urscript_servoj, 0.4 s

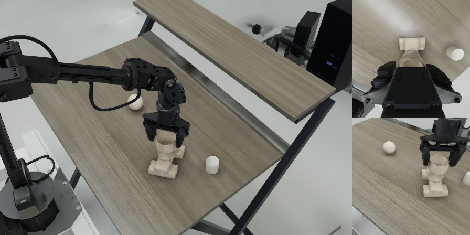R joints -9 4 20 0 66 -47, 293 -44 87, -1 0 -100, 62 -78 -1, 55. Camera 28 -466 657, 40 57 -72, 82 -57 0
servoj([-0.1564, 0.0752, 0.3412, -0.0078, 1.1563, -0.8215])
rq_move(6)

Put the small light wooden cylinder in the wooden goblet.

servoj([-0.2166, 0.1354, 0.1224, -0.0073, 1.2975, -0.8860])
rq_move(40)
